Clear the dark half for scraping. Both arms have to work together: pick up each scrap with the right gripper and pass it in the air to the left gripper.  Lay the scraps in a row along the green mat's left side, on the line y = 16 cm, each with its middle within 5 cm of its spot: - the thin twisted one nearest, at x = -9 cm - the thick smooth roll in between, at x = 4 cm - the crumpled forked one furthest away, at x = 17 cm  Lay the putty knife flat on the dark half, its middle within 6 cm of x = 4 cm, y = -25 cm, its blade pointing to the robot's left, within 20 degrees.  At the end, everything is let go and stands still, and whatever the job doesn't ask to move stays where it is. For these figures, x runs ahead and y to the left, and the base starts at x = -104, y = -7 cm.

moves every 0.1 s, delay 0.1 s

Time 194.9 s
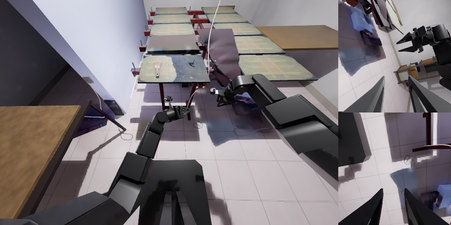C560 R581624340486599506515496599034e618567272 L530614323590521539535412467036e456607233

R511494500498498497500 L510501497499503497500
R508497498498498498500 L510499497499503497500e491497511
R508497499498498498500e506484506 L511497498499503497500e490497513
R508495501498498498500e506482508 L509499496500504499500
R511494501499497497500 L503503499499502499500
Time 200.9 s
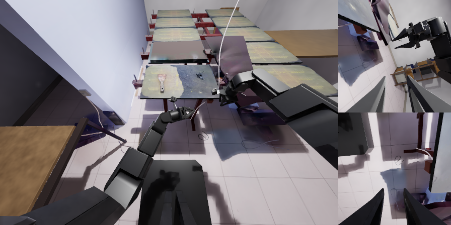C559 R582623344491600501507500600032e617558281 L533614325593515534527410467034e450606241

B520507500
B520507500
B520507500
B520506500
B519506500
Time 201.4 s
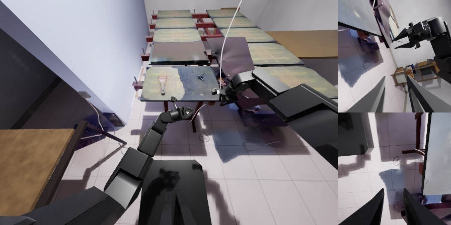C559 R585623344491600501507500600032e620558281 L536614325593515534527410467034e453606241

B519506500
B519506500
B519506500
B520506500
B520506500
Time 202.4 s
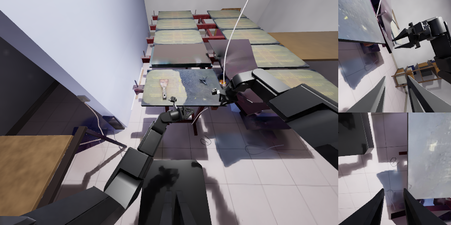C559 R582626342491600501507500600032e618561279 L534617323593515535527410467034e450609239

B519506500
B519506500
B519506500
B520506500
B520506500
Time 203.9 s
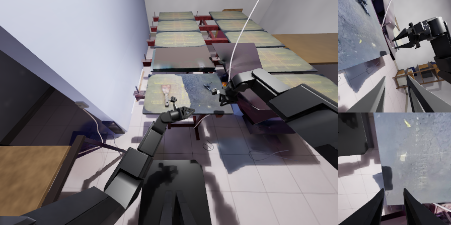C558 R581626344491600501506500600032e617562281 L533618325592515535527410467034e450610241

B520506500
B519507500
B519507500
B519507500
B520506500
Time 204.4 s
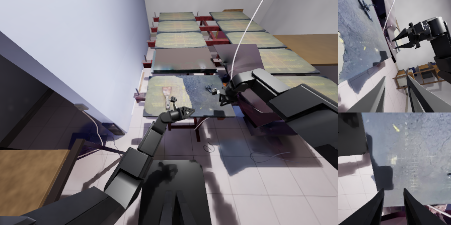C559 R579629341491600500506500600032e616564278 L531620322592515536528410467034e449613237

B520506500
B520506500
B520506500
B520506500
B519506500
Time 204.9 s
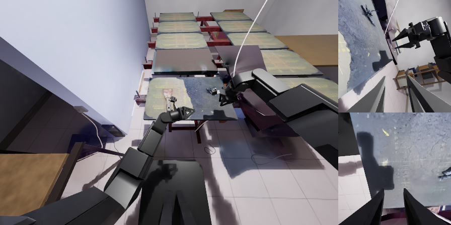C559 R584621343491600501507500600032e619557280 L536613325593515534527410467034e452605241

B519506500
B519506500
B519507500
B520507500
B520507500
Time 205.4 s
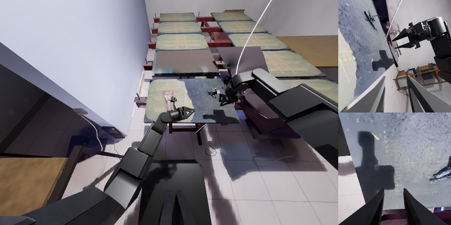C559 R579622338491600501507500600032e615557275 L531613319593515534527410467034e448606236

B520506500
B520506500
B520506500
B520506500
B519506500
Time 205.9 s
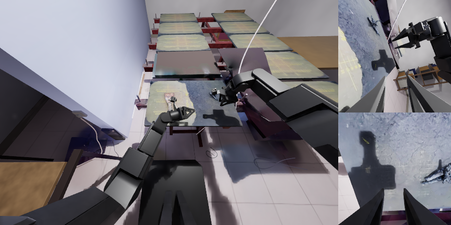C559 R581623340491600501507500600032e617558277 L533614321593515534527410467034e449606237

B519506500
B519506500
B519507500
B520507500
B520507500
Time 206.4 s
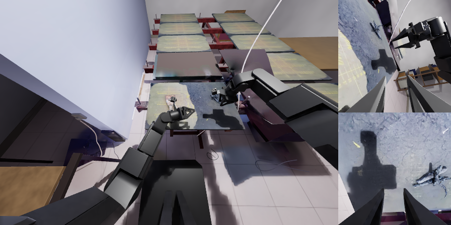C559 R577628342491600501507500600032e612563279 L528619323593515534527410467034e445612239

B520506500
B520506500
B520506500
B520506500
B519506500
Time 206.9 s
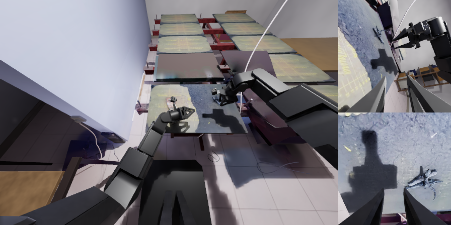C558 R580627342491600501506500600032e616562280 L532618323592515535528410467034e449611238

B519506500
B519506500
B519506500
B520507500
B520507500
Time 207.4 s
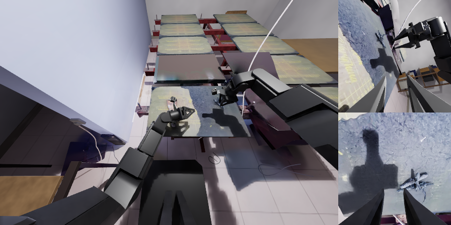C559 R581625345491600501507500600032e617561283 L533617327593515534527410467034e449609243

B520507500
B520506500
B520506500
B520506500
B519506500
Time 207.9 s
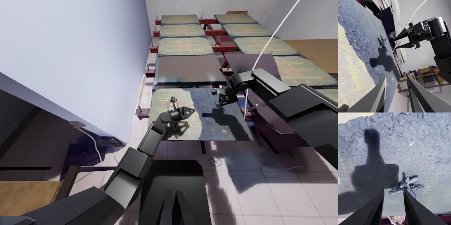C559 R581628343491600501506500600032e617563280 L533619324592515535527410467034e450612239

B515505500
B510504500
B505503500
hold
hold
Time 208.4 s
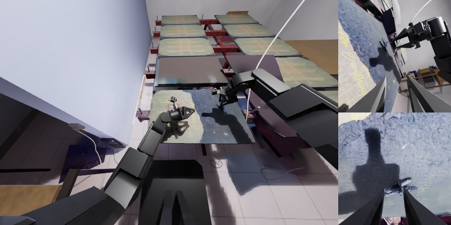C559 R581626343491600501506500600032e617561281 L533617324592515535527410467034e450609240

hold
R504510504499498500500
R507518507499497500500
R506519509498499500500
R502513509e492490515
R501507508500499501500e496486513
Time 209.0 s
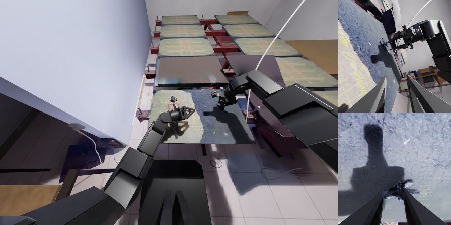C559 R583633345491600499502501600032e614562283 L533617324592515535527410467034e450609240

R506507503
R506509500
R504510499
R502509499
R500509499e497493506
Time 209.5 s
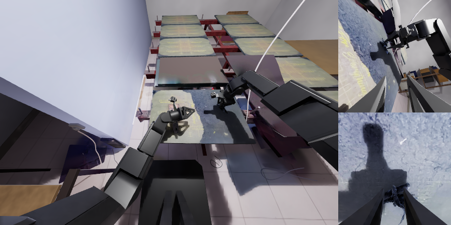C559 R585636346491600500501500600032e613559286 L533617324592515535527410467034e450609240

R498509500e497493507
R501505500
R504501502
hold
hold
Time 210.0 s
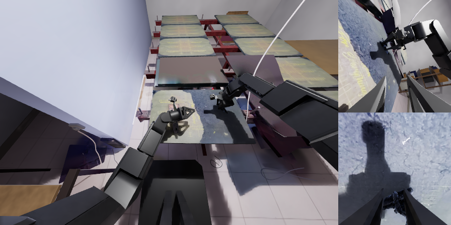C559 R584639346491600499501501600032e613558287 L533617324592515535527410467034e450609240

hold
hold
R500499502
R499499502
R498499501
R498499500
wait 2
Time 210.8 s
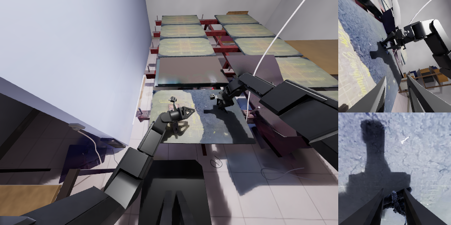C559 R584639346491600499501501600032e612558288 L533617324592515535527410467034e450609240

R499499500500500500495
R499499500500500500495
R499499500500500500490
R499499500500500500490
R499500500500500500490
R499500500500500500491
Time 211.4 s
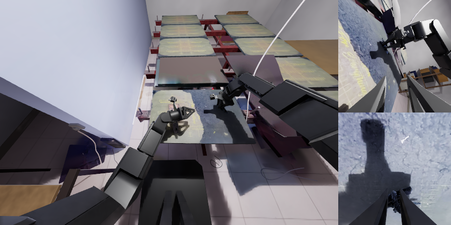C559 R585639346492600499501501600017e612558288 L533617324592515535527410467034e450609240

R500500500500500500492
R500499499500500500494
R501499499500500500495
R501500499500500500495
R501500499500500500495
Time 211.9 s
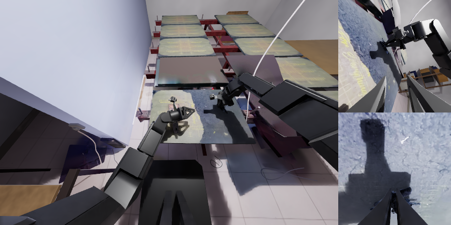C559 R584639346492600499501501600007e612558288 L533617324592515535527410467034e450609240

R501500499500500500495
R501500499499500500505
hold
hold
hold
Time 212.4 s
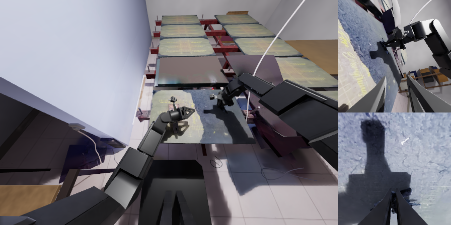C559 R584639346491600499501501600007e612558288 L533617324592515535527410467034e450609240

hold
R498484500500501501500 L501499501500500499500
R494469499499502502500
R493465502501502503500 L501500502
R498477500498506506500 L502498502e494497508
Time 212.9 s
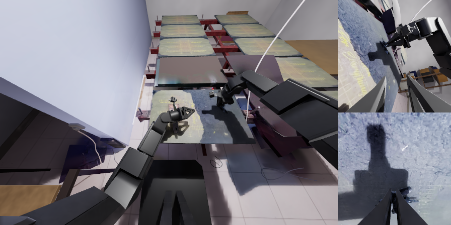C559 R581633345490599497503504600007e613557287 L533617324593515535527409468034e450609240

R496486498494511511500e505488501 L502498503e493497510
R494491499492513512500e502489504 L502499501
R498492498492512509500 L502498503
R495494497492514511500 L503498502
R493495495492513511500 L503497502
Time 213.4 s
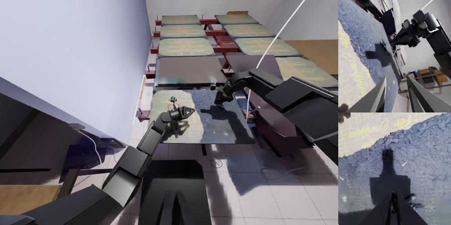C559 R573626345467594489518517597007e614555288 L533617325592515535527409468034e448609242

R494498493491513511500 L504497502e495497510
R493500491490513511500 L504497502e495496511
R494503489490513511500 L503499502
R493504488490512511500 L501499503
R492502488490512511500 L502499502
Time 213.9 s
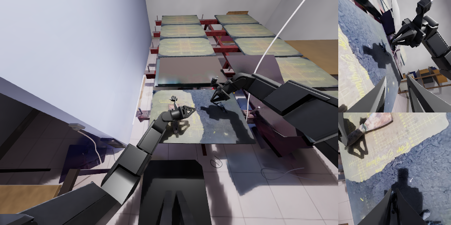C559 R564622344443581487532537587007e614557287 L534617326592515535527409468034e447608244

R490501489490512512500 L503498502
R489500487490511513500 L504498503
R488500488491511512500 L504497503500501499500e497496510
R488499489491511512500 L504496502e496496510
R487496490491511513500 L503499501
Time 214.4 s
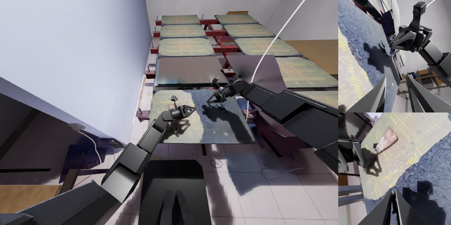C559 R557621342424564489539558571007e615561283 L535616327593513535525409468034e447608245

R487496491492512513500 L501500502
R486496490492512513500 L502499502
R487496488491511513500 L503498503
R486495489491511514500 L503498503
R487495491493510513500 L504498502
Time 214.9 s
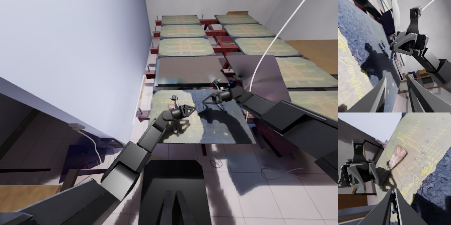C559 R548617340409541501536579550007e616567276 L535617327593514535526409468034e446607247

R490497490494508510500 L504497501e497497508
R492497492494507508500 L504496502e497496509
R496497493497504505500 L502498501
R498497494498503504500 L500499502
R499498495497504505500
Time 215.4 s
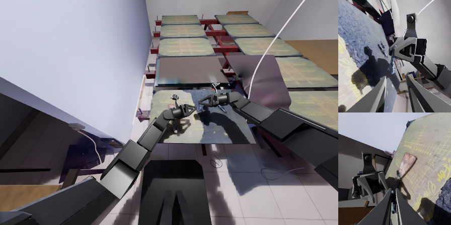C559 R543616339405530508531586540007e617571272 L536616328593514535526409468034e445607249

R498498494496505506500
R496500493495506506500 L501499502
R495499493496505505500 L501499502
R498498494498502503500e500508488
R501498495e500506491
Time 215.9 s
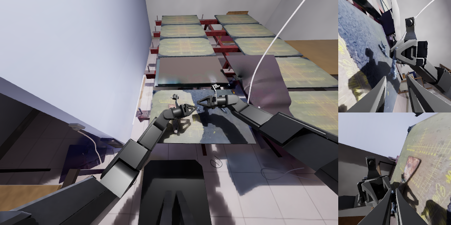C559 R541615338404523515527591533007e617573269 L536616328593514535526409468034e445607250

R501499497
R497501495
R497502495
R497503495
R497502496
R498500497
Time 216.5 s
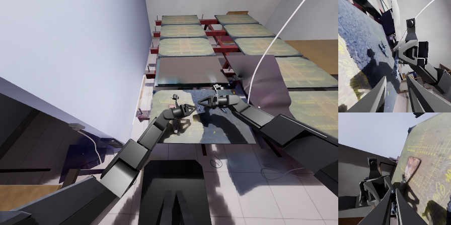C559 R541615338404522516526591532007e617574267 L536616328593514534526409468034e445607250

hold
hold
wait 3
L507500502
L512501504
L515501504
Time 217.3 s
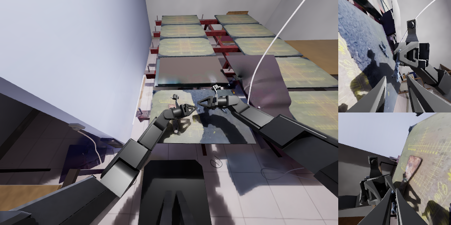C559 R541615337404522515526591532007e617574267 L537617329593515535526409468034e446606250

L513498501
L511499500
L509500501e502496509
L511500502e502496510
L511499500
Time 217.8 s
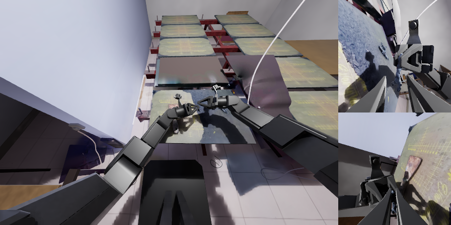C559 R541615337404522515526591532007e617574267 L541617330593514535526409468034e448606253

L507502502
L509501500
L508497500
L506496499e502498504
L504497499
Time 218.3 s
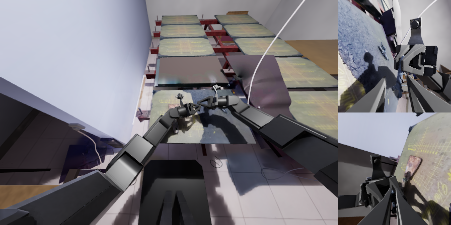C559 R541615337404522515526591532007e617574267 L544618331593514535526409468034e449605256

L502498499
hold
L500499500500501500495
L500499500500501500495
L500499501500500500490
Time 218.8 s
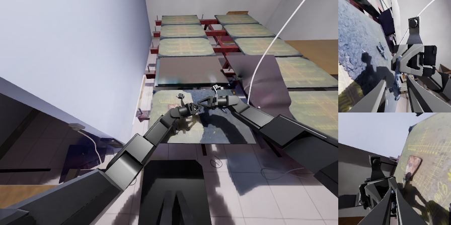C559 R541615337404522515526591532007e617574267 L545618331593514534526409468029e449605256

L500499500500500500490
L500500500500500500490
L500499500500500500490
L500499500500500500491
L500497500501500500494
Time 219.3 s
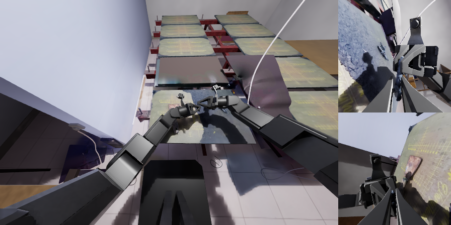C559 R541615337404522515526591532007e617574267 L544618331593515534526409468012e449605257

L500497500500500500494
L500498500500500500495
L500498500500500500495
L500499500500500500505
hold
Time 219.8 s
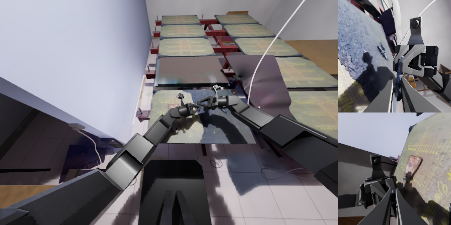C559 R541615337404522515526591532007e617574267 L544618331593515534526409468012e449605257

hold
hold
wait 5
R500500501500500500517
R500500500500500500517
R500499500500500500512
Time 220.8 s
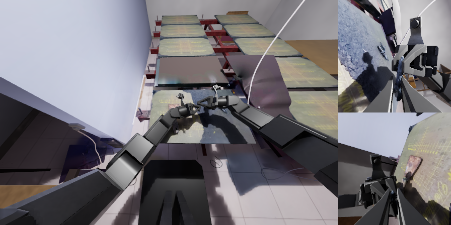C559 R541615337404522515526591532016e617574267 L544618331593515534526409468012e449605256

hold
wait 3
R515498500 L487498495
R530497499 L474496490
R541498502499502499500 L465497488
R541505505500503489500 L461506485497499506500
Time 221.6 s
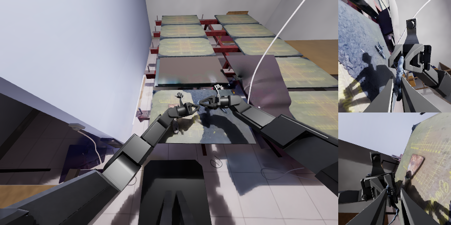C559 R545614336403520513523591534023e618574266 L541616329593514533525409466012e445605255

R530506507502502482500e513487493 L462508484495500511500
R520502508504500482500e510488497 L464502483497500512500
R514492512506499486500 L463504483497500513500
R511497507503499489500 L474503486498500509500
R514494511504500489500 L473504487498500509500
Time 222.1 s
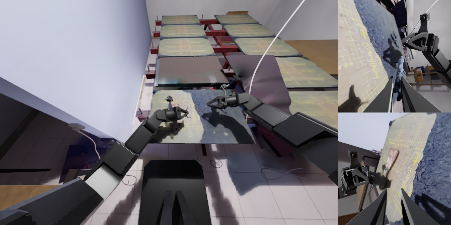C559 R557620338412545515547581535023e623569264 L524619322589534531542413473012e432604248

R516499511504499485500 L470507484495500512500
R512496509503499489500 L473506486497500510500
R513494511504499489500 L473506485497501509500
R516499511505498485500 L471508482496501512500
R513496510504499489500 L475507485497500510500e484495488
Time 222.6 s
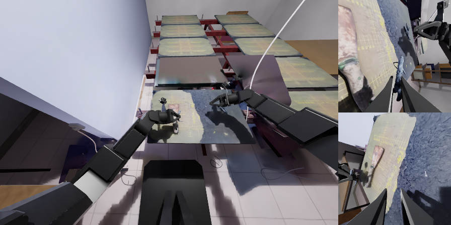C559 R564623341424563516564567539023e625564266 L512622317582551527556420479012e423602245

R514495511504500489500 L473507484497501510500e483494488
R516500511504499485500 L472509481495501511500
R512497510503499489500 L474505487497500509500
R513494512504499489500 L471508486497500511500
R517499512504499484500 L471510482495501513500
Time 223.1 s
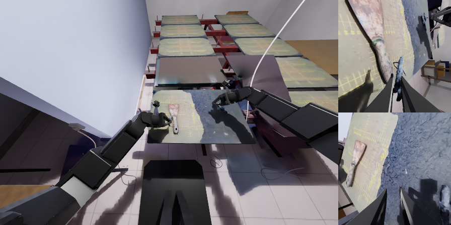C559 R570626344439577518576550542023e626561268 L499625311572566523570430483012e414598242

R513496509503499489500 L477507485496501509500
R512495510503499489500 L481511486497501508500
R517499512504499485500 L484515484496501509500
R511496510503499489500e499497504 L487513485496501507500
R510495510503499490500e499498504 L490516489498501504500
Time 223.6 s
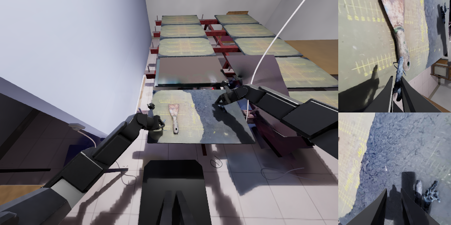C559 R579630347461590521585526545023e626559270 L489629306560578518580442487011e409595241

R509497511504499490500 L495517492
R507500509503499490500 L493522491
R500496508502499495500 L492520492497499502500
R497494508502498496500 L493518493497499502500
R498495509502498495500 L495516493497500502500
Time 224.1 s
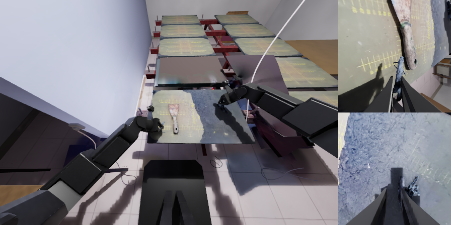C559 R585632349475594524588512545023e626558271 L489632305560578519580442485011e408595239

R499496509502498495500 L495517494497500502500
R499496510503499495500 L496517494497500501500
R501496509503499495500 L496518493497500501500
R500496508502499495500 L497518492497499501500
R498494509502499497500 L497515492497499501500
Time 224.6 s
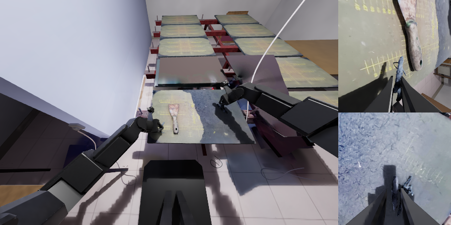C559 R588633350484595525589503546023e625558272 L488636306560578519580442485011e408595239

R494493508 L499511492497500501500
R495493507 L499508493
R495493506 L499508493
R496493506 L499508494
R495494506 L499508494
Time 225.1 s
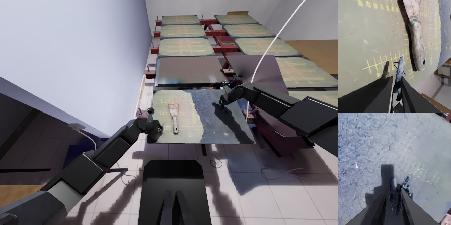C559 R588633351486596526589501546023e625558273 L487638305559578519580442486011e408595238

R496495505 L499506494
R497497503 L500503496
R499498501
hold
hold
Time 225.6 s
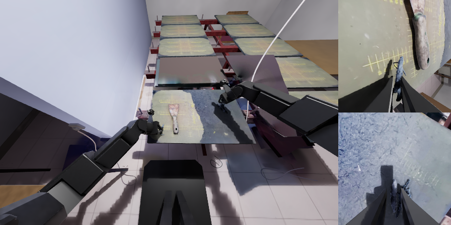C559 R586632352485595527588501547023e624558274 L487639304559579517581443487011e408595238

hold
R500509499500501499500 L500499500500500500514
R500519498500502499500 L500499500500500500514
R497524496 L495490499500500500510
R500524493 L492483497
R503520490497501500500 L491481499
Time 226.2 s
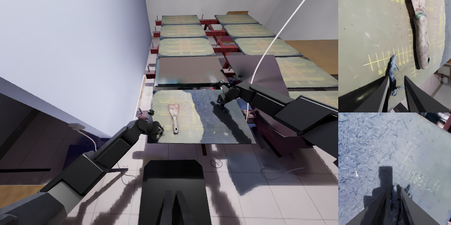C559 R585635355486595529589499546023e623559275 L487639303559579516581442488024e407595238

R504517490497501500500 L492480500
R503515491 L493481502
R501515491 L492481503
R501515491 L493483503
R501514490 L493484503
